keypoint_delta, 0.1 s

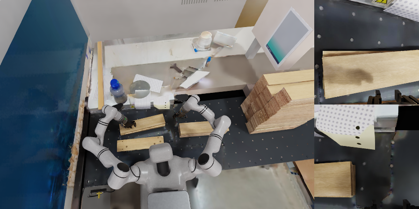R 136 1169 533, -21 97 10, 96 18 21, 51. L -217 1170 458, 28 96 5, 94 -28 18, 32. Camera 1288, -2 87 49, 100 2 0

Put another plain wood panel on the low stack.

R465512505502500499493500499 L466512502497501502506499501
